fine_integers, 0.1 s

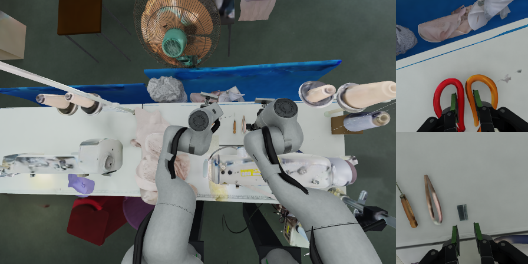R 686 -131 58, -14 0 -99, -1 -100 0, 28. L 755 128 36, 17 -2 -99, -18 -98 -1, 29. Camera 635 86 902, 5 10 -99, 0 -100 -10
68590,-13106,5842,31317,-99,-2162,2774,75547,12824,3643,31128,-2891,2663,2871

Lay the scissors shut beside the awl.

67931,-13758,8174,31346,24,-1827,2798,75308,11999,4566,31075,-3813,1710,4
